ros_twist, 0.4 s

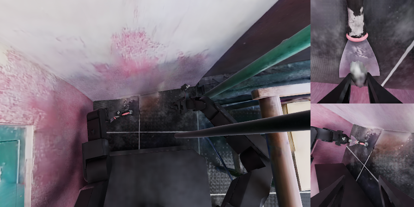R 428 -155 247, 8 79 -61, 36 -59 -72, 56. L 400 255 48, -2 13 -99, -98 -20 -1, 25. Camera 306 -11 1138, 15 -6 -99, -8 -100 4

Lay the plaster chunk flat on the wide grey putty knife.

right_twist: {linear: {x: 0.000, y: 0.000, z: 0.000}, angular: {x: 0.00, y: 0.00, z: 0.00}}
right_gripper: {position: 0.056}
left_twist: {linear: {x: -0.002, y: 0.000, z: 0.000}, angular: {x: 0.00, y: 0.00, z: 0.00}}
left_gripper: {position: 0.015}
